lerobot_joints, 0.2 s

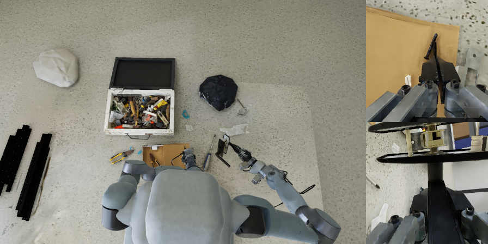R joints -81 25 -5 81 -53 28 41, 345 -288 223, 66 70 -27, 31 8 95, 22. L joints 40 -82 65 -70 -82 -25 -74, 333 -9 20, 60 18 -78, 29 -96 0, 2. Camera 60 12 1502, 31 1 -95, 6 -100 1
{"right_j1.pos": -80.6, "right_j2.pos": 24.9, "right_j3.pos": -5.2, "right_j4.pos": 80.9, "right_j5.pos": -52.8, "right_j6.pos": 27.7, "right_j7.pos": 41.5, "right_grip.pos": 22, "left_j1.pos": 39.9, "left_j2.pos": -81.5, "left_j3.pos": 65.5, "left_j4.pos": -70.1, "left_j5.pos": -81.8, "left_j6.pos": -25.3, "left_j7.pos": -73.5, "left_grip.pos": 2}

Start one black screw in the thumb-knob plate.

{"right_j1.pos": -80.6, "right_j2.pos": 24.9, "right_j3.pos": -5.2, "right_j4.pos": 80.9, "right_j5.pos": -52.8, "right_j6.pos": 27.7, "right_j7.pos": 41.5, "right_grip.pos": 0, "left_j1.pos": 38.9, "left_j2.pos": -77.4, "left_j3.pos": 65.2, "left_j4.pos": -78.2, "left_j5.pos": -82.0, "left_j6.pos": -24.6, "left_j7.pos": -74.6, "left_grip.pos": 0}
